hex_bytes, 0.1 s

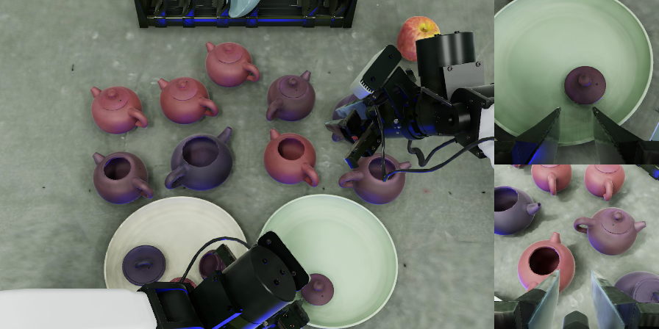R 133 607 445, -60 68 43, 58 0 81, 25. L 61 675 218, 52 75 40, 58 4 -82, 25. Camera 724, 1 85 52, 100 -1 0

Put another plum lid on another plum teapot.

7F88017F7800800800B717FC80C80780B8057FAB4C
